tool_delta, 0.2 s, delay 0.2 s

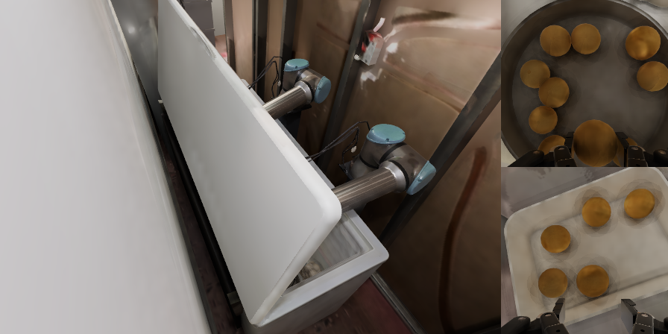R -138 1377 912, -16 95 29, 99 14 8, 64. L 86 1381 404, 0 100 0, 62 0 -78, 47. Camera 1471, 0 75 66, 100 0 0

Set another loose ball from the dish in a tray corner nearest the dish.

R578442530500512489499 L500500500500500500460
